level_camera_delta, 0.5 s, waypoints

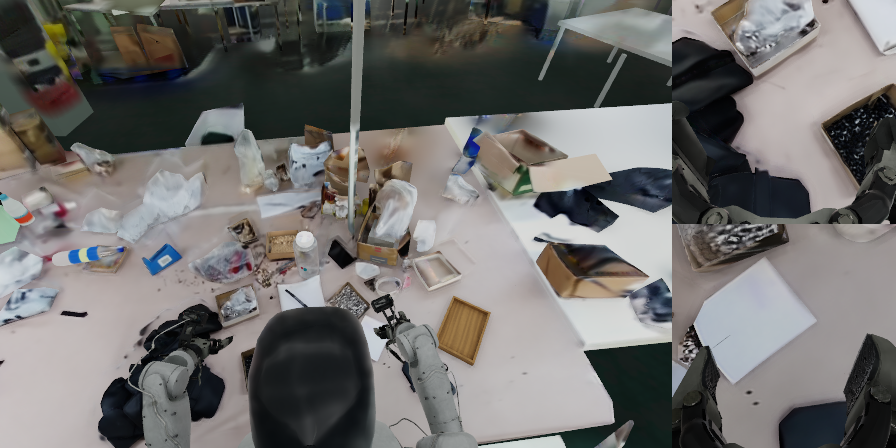R 156 1099 540, -21 76 62, 91 -7 41, 100. L -433 1040 482, 14 61 78, 98 2 -19, 120. Camera 1230, -2 73 68, 100 3 0

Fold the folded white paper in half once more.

R501539528474472480472
